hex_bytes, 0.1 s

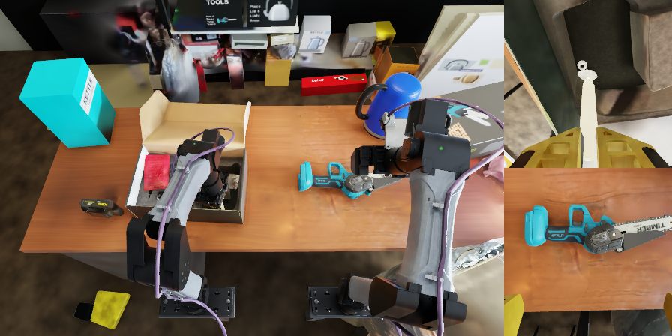R 292 618 358, 0 89 45, 100 2 -2, 93. L -117 793 342, 7 100 -4, 29 2 96, 6. Camera 923, -2 87 49, 100 2 0

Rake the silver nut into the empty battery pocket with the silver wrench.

8008008008008008000008077FD800800800800FFF
